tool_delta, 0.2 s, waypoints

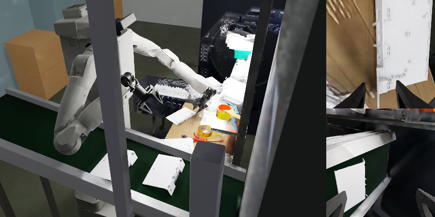R -41 892 1316, 72 64 -29, 63 -77 -14, 89. L 260 1353 1950, -47 88 11, -61 -41 68, 38. Camera 1418, 0 56 83, 100 0 0

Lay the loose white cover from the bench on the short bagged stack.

R500500500500500500499 L485496527502500500499
